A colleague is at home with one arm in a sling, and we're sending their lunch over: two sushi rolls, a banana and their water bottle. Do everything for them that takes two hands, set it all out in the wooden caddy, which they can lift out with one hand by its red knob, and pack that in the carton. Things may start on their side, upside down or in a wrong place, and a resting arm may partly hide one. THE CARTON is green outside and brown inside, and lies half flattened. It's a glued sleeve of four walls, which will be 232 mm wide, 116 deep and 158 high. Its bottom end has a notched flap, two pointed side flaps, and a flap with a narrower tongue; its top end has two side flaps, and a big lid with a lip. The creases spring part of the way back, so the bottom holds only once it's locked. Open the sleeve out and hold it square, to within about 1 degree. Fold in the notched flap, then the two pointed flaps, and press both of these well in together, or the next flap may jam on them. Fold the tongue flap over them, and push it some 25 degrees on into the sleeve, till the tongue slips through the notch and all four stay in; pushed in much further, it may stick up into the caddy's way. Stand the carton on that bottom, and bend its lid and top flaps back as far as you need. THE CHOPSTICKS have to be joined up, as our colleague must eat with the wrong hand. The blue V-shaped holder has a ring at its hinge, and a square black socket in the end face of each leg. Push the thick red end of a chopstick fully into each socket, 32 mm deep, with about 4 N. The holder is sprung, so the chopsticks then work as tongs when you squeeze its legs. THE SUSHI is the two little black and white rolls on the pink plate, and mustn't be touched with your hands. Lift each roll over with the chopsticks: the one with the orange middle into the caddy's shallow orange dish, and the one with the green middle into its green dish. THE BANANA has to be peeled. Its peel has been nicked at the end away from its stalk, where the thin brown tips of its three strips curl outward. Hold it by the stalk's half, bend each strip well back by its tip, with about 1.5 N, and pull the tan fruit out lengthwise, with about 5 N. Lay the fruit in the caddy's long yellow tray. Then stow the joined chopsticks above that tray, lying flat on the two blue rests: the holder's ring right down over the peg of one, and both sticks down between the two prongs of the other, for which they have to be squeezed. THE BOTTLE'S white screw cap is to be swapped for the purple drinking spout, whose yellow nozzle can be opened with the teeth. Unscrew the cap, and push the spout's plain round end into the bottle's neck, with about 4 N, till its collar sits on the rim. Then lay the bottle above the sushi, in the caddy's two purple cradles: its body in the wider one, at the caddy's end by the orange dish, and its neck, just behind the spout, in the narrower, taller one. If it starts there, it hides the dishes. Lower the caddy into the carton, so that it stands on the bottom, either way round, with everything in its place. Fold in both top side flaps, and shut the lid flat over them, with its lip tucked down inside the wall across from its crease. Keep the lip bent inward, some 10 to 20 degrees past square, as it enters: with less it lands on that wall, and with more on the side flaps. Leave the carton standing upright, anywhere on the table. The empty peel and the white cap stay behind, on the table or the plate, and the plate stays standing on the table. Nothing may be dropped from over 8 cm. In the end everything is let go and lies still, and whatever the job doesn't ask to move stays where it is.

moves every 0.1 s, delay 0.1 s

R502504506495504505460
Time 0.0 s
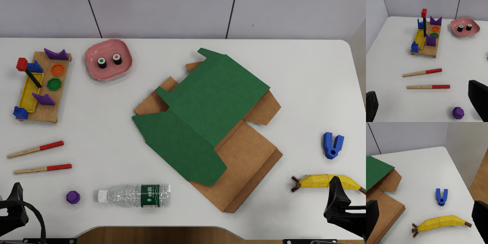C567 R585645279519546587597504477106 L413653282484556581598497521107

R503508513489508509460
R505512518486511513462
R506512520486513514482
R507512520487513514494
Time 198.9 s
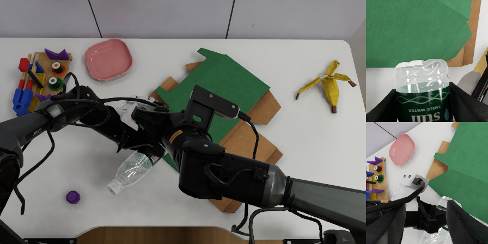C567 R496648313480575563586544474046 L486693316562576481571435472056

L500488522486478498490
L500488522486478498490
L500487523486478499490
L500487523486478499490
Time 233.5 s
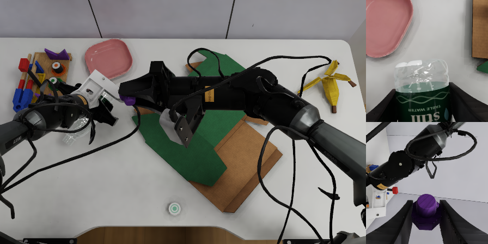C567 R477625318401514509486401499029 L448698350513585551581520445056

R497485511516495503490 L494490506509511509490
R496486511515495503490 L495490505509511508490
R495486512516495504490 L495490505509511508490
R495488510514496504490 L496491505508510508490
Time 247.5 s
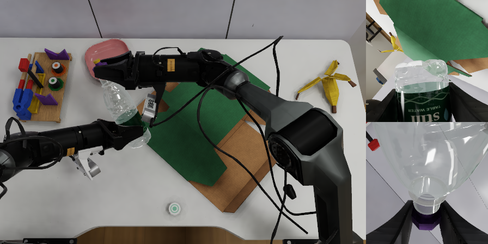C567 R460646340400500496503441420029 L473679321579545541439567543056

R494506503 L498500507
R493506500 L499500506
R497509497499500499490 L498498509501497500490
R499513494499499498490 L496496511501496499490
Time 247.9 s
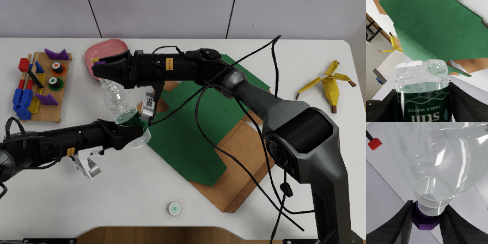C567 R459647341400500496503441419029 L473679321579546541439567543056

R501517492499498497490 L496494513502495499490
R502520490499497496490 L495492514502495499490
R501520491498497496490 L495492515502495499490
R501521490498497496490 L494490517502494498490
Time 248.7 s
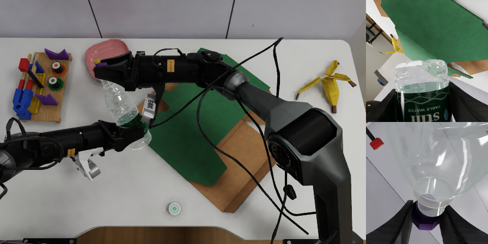C567 R460647340400501497502443418029 L473679320580546540440567544056

R500525489497496495490 L490484526503490497490
R500525489497496496490 L489484527503490497490
R500525489497496496490 L489485526503490497490
R500526489497496495490 L489485526503490497490
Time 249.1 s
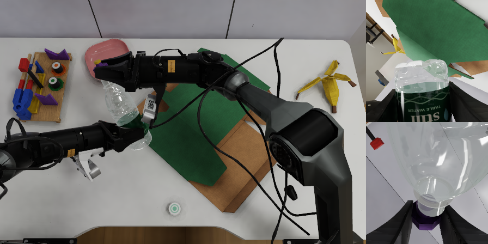C567 R460647340400501497502443418029 L473679320580546539440567544056

R500525489496495495490 L489485526503490497490
R500525489496495495490 L489485526503490497490
R500525489496495495490 L489485526503490497490
R500525489496495495490 L489485526503490497490
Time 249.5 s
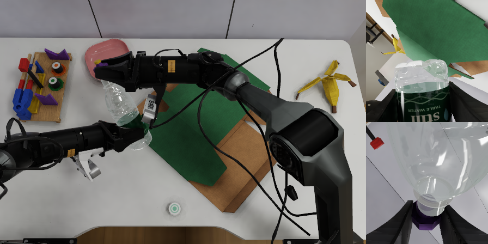C567 R460647340400501497502443418029 L473679320580546539440567544056

R500525489497495495490 L489485527503490497490
R500525489497495495490 L489485526503490497490
R498519493497496496490 L491489522503492498490
R496513496497496497490 L493493517502493499490
R495507500496497498490 L495497513501495500490
R494502503496498499490 L497501509501497501490
R494498504497498500490 L497501509501497501490
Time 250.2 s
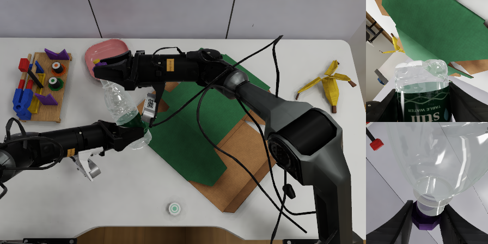C567 R459647340400502496502442419029 L473679321580545540440567543056

R494495505 L497500508501497501490
R495493506498500501490 L497500508501497501490
R497496504 L497501508501497501490
R498497504 L497501508
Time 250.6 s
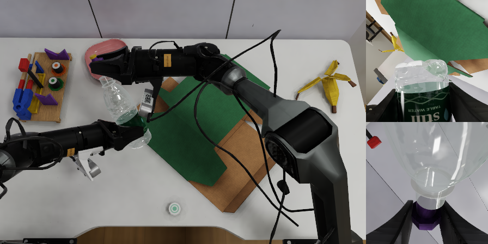C567 R458644342400502495503441419029 L473679321579545541440568543056

R498497503498502500490 L497501507
R498495504498502500490 L498501507
R498494504498503500490 L497501507
R498491503498503501490 L497501506
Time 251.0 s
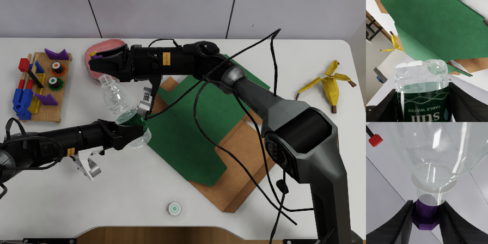C567 R458644343400502497501440420029 L473679321579545541440567543056

R498491502 L498501506
R499493501 L498501507
R499495501 L498501506
R499495501 L497501506
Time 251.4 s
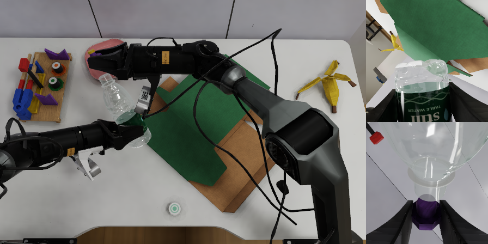C567 R457643343400503499499440420029 L473679321579545541440567543056

R499495501 L497501507
R499495501 L497501507
R499495500 L498501506
R499495500 L498501506
R499496500 L498501506
R500496501 L497501506
R500496501 L497501506
R500497501 L498501506
R500497501 L499500505
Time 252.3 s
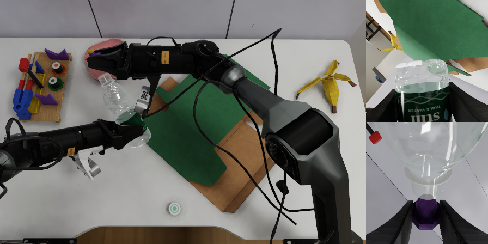C567 R457642343400502499500440420029 L472679322579545542439567542056

R500497501 L499500505
R500497501 L498500505
R500498501 L498500505
R500498501 L499500505
L499500504
L499500505
L498500505
L498500505
L499500505
L499500504
L499500504
L499500505
L499500505
L498500505
L498500505
L499500505
L499500504
L499500504
L498500505
L498500505
L499500504
L499500504
L499500504
L499500505
L499500505
L498500505
L498500505
L499500505
R501503498 L499500504
R501505497500499500490 L499500504
R501506497 L499500505
R502507496500498500490 L499500505
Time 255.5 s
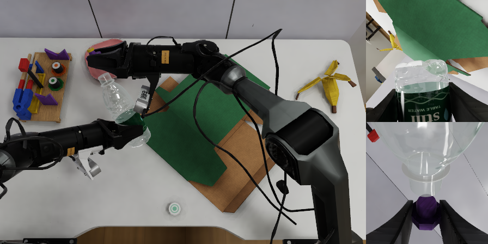C567 R457642343400501499500439421029 L472679322579545542439567542056

R502510495 L498500505
R502510496 L498500505
R501508497 L499500505
R501505498 L499500504
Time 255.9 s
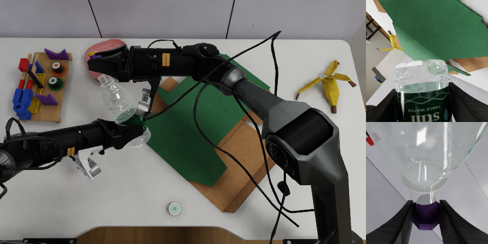C567 R457643342400501497502439421029 L472679322579545542439567542056

R500504498 L499500504
R501504499 L499500505
R501504499 L499500505
R501504499 L498500505
R500504499 L498500505
R500504499 L498500505
R500504498 L499500504
R501504499 L499500504
R501504499 L499500504
R501504499 L499500505
R501504499 L499500505
R501504499 L499500504
R500503499 L499500504
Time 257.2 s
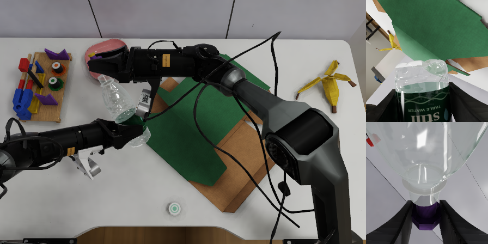C567 R457644342400501497502439421029 L472679322578545542439567542056

R500503499 L499500504
R500503499 L499500504
R500503499 L499500504
R500503499 L499500504
R500503499 L499500503
R501502500 L499500502
hold
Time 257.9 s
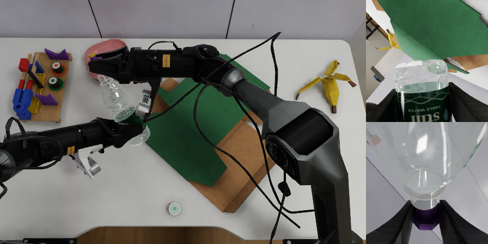C567 R457644342400501497502439421029 L472679323578545543438567542056

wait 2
R499500501500499500490
R498499502501498501490
R498499502
R499499502
hold
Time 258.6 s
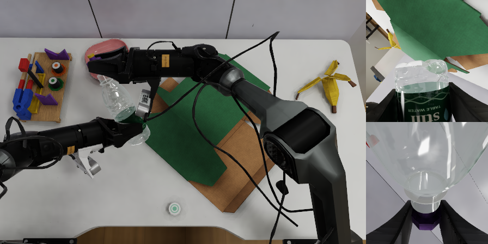C567 R457644342400500496504439421029 L472679323578545543438566542056

hold
hold
hold
hold
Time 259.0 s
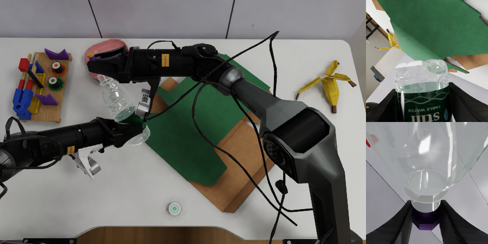C567 R457644342400500496504440420029 L472679323578545543438566542056

hold
hold
hold
R502502498
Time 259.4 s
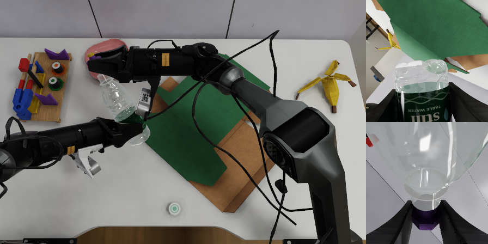C567 R457644342400500495504440420029 L472679323578545543438566542056

R503505497
R504509495
R505509495
R505508494500500499490 L499498502
R504511492500499498490 L498495505501498499490
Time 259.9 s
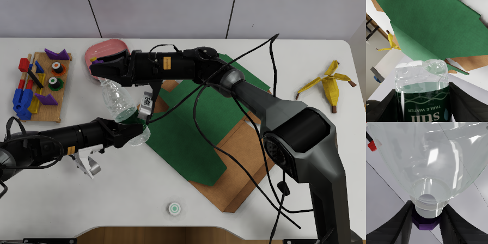C567 R458647341400500496503440420029 L472679322578546542438566542056

R504515490500498497490 L497493508501497498490
R503518489500497496490 L496490511501496498490
R502518489500497496490 L496490511501495497490
R502520488500497496490 L495488513501495497490
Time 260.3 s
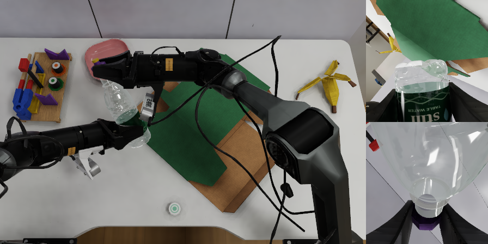C567 R459647341400501496503440420029 L473680322578546541438566543056

R502522487500497496490 L494487515502494497490
R502524487499496495490 L493486516502493496490
R502524487499496495490 L493485517502493496490
R502524488498496495490 L492483519502492495490
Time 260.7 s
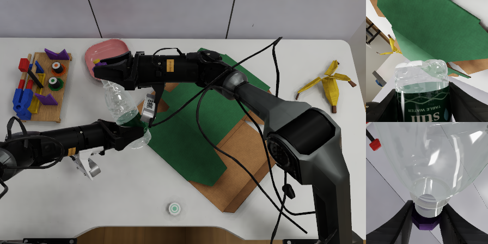C567 R459647340400501496503441419029 L473680321579547540438566544056

R501524488498496495490 L491481522503491495490
R501524488498496495490 L491481522503491495490
R501524488498496495490 L491481521503491495490
R501524489498496495490 L491481521503491495490
R501524489498496495490 L491482521503491495490
R501524489498496495490 L491482521503491495490
R501524488498496495490 L491482521503491495490
R501524488498496495490 L491482521503492495490
R501524488498496495490 L491482521503492495490
R501524488498496495490 L491482521503491495490
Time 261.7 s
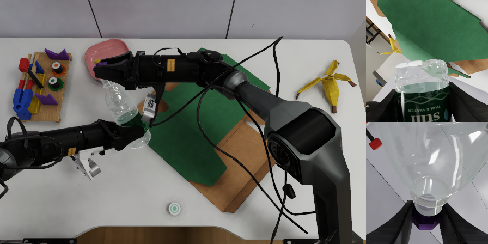C567 R460647340400500496503442419029 L473680321579546540439566544056

R500524488498497495490 L491482521503491496490
R500517492498498496490 L493486516502493497490
R499509496497498498490 L495491512501495498490
R499503499497499499490 L496494508501496499490
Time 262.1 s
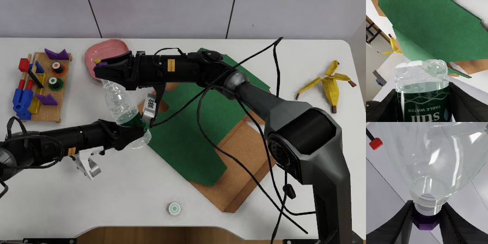C567 R460648340400501496503441419029 L472679323578546542438567542056

R498494503497501501490 L500500499500500500490
R498493503 L501501498
R499494502 L501500498
R500495502 L501500498
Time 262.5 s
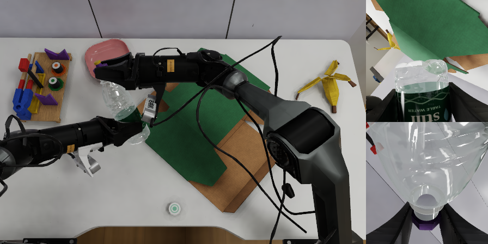C567 R459648340400501495503439421029 L472679324578546543438566542056

R500496503 L500500498
R499496503
R498497503
R497497502 L501500498
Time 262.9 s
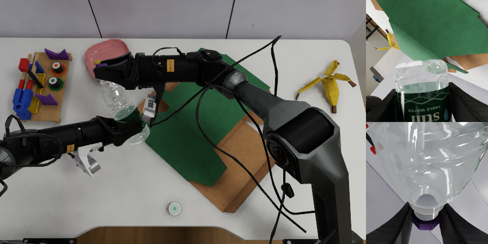C567 R459648340400501495503439421029 L472679324578546543438566542056

R496497501 L501500498
R496496499 L501500497
R497495498 L501500497
R499493497 L502500497
R501492496 L502500497
R503492498 L502500497
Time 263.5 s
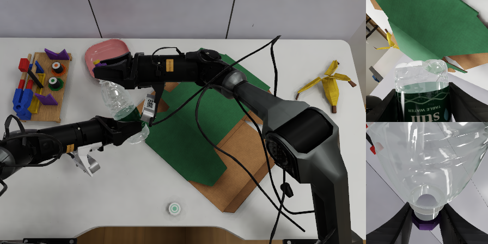C567 R459648341400502496503439421029 L472679324578546543438566542056

R505492500 L501500497
R505495503 L501500497
R504497504 L501500498
R500498504 L501500498
R497499505 L501500498
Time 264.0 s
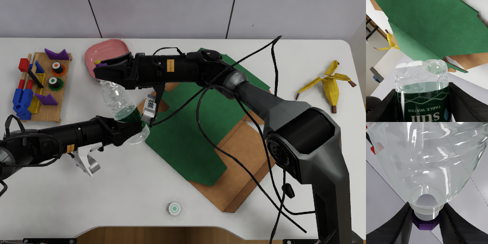C567 R459648340400501495503439421029 L472679324578546543438566542056

R495499502 L501500498
R493499500 L501500497
R496503497501500500490 L500498499501500499490
R498507496501500499490 L499496502501499499490
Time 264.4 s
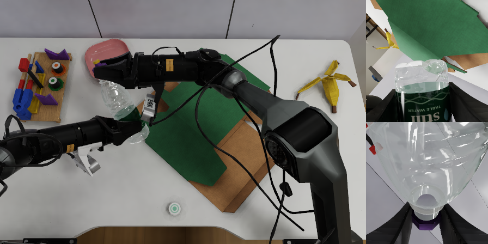C567 R459648341400501495504439421029 L471679324578546543438567541056

R500511494501500498490 L499494503502498499490
R501514492501499497490 L498492505502498498490
R501513492500499497490 L498492506502498498490
R501514492500499496490 L498490508503497498490
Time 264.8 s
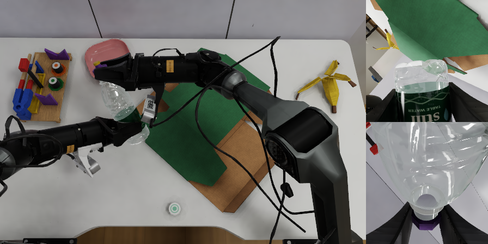C567 R459649340400501495504440420029 L472679323578546543438567541056

R501517490500498496490 L498489509503497498490
R502519489500498495490 L497488510503496497490
R501519489500498495490 L496487511503496497490
R500518490499498496490 L495485514503495497490
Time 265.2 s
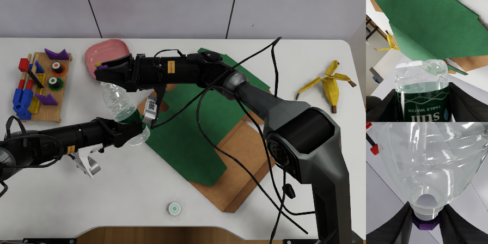C567 R460649340400502495503441420029 L472679323578546542438566542056

R500518491499498496490 L494483516503494496490
R499518491499498496490 L494483516503494496490
R499518491499498496490 L494483516503494496490
R500518491499498496490 L494483516503494496490
R500518491499498496490 L494483516503494496490
R499519491499497496490 L494484515502494496490
R499519491499497496490 L494485515502494496490
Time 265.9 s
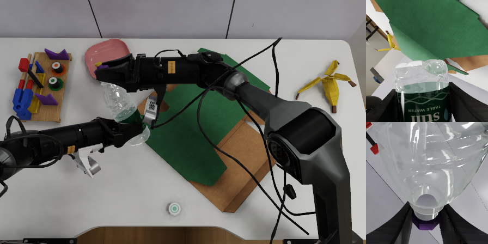C567 R460648340400501496503441419029 L472679323578546542438566542056

R499518491499497496490 L494485515502494496490
R499518491499497496490 L494485515502494496490
R499518491499497496490 L494485515502494496490
R499522489499497495490 L493483517503493496490
R500525488499497494490 L492481519503493496490
R500526487499496494490 L491480520503492495490
R500529486499496493490 L491478522504492495490
R499532484499495493490 L490477523504491495490
R500534483499495492490 L489476525504490494490
R500534483498495492490 L489476525504490494490
R499534483498495492490 L489477524504491495490
R499533484498495493490 L489477524504491495490
R499533484499495493490 L489477524504491495490
R499533483499495493490 L489477524504490495490
R499533483498495492490 L489477524504490495490
R499533483498495492490 L489477524504491495490
R499533484498495493490 L489477524504491495490
R499533483499495493490 L489477524504490495490
R499526486498496494490 L491482519503492496490
R499519490498497496490 L493487514502494497490
R499513493498498498490 L495491509501496498490
R499508496498499499490 L497495505501497499490
R499502499498500500490 L499499501500499500490
R499497501498501502490 L500503496499500501490
R499497501498500501518 L500502497
R499498500498500501518 L500502498
R499499500499500501514 L500502498
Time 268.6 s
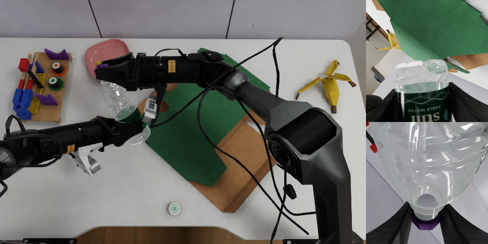C567 R460648340400501496503440420038 L472678323578545543438567542056

L500502497
L500503497
L500503497
R513499500 L500503496
R527498501499501501500 L500503496
R530486506495504503505 L500503496
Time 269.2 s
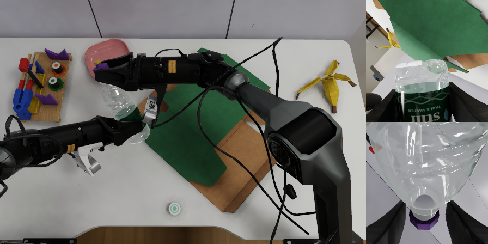C567 R461648339400501495504439421046 L472678324578545543438567541056

R529471513492508505505 L500503496
R521467513491508506500 L500503496
R517463513489508507500 L498500509497497498490
R516463515486509508500 L496497521493493494490
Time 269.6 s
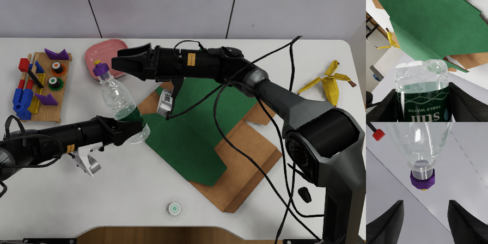C567 R470639344400494503502433426050 L472678324578545544438567541056

R514467515486509507500 L495495527492491492490
R516466516486510508500 L494494532490489491490
R519465517485510509500 L494493533489488489490
R517468515486509508500 L495494530490490490490
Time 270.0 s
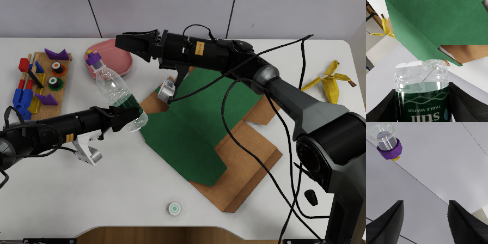C567 R474628348402487513502423436050 L470676333576543549440575527056

R519467515486509509500 L495495530490489490490
R521466515485509510500 L494495530489489489490
R519470513487508509500 L494496527490490490490
R522469513486508510500 L493497527489489490490
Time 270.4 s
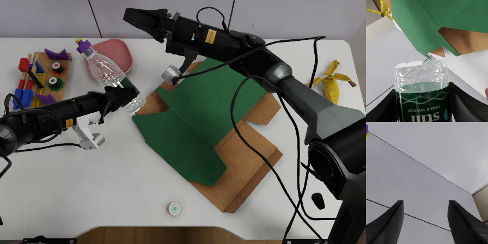C567 R479618352405480523505416446050 L469674341574541553445583513056

R524468514485508511500 L493497527489489489490
R521473512486507510500 L494498524490490491490
R524473512486507511500 L494498523489489490490
R526471512485508512500 L493499524488488489490
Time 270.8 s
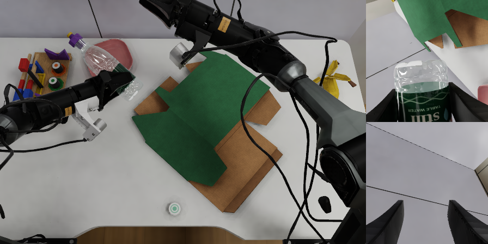C567 R486607356410473534512410458050 L467673349572539558455589496056

R523477510487506510500 L495500520490490491490
R525476511486507512500 L495500520489489490490
R529475512485507513500 L494500520487488489490
R524481510487506511500 L495500516490490491490
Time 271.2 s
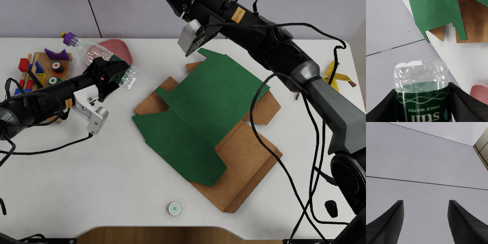C567 R492600359416468543520407469050 L465672354569538562465592482056

R527480510486506512500 L495501516489489491490
R530478511485507514500 L495501518487488490490
R524485509488505511500 L497502514490491492490
R527484509487506512500 L498502513489490491490
